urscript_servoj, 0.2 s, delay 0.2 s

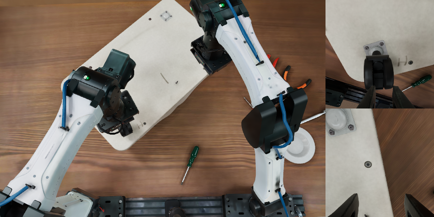R joints 21 126 125 -90 0 78, 391 -103 177, -1 0 -100, -85 -53 1, 45. L joints -25 85 78 -81 3 -51, 228 136 204, 1 -7 -100, 46 -89 6, 17. Camera 33 26 909, 30 0 -95, -2 -100 -1
servoj([0.3716, 2.2056, 2.1831, -1.5647, -0.0032, 1.3685]) # right
rq_move(132) # right
servoj([-0.4354, 1.4843, 1.3619, -1.4193, 0.0580, -0.8950]) # left
rq_move(210) # left

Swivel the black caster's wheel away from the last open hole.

rq_move(131) # right
servoj([-0.5378, 1.4392, 1.3029, -1.3948, -0.0645, -1.0538]) # left
rq_move(211) # left
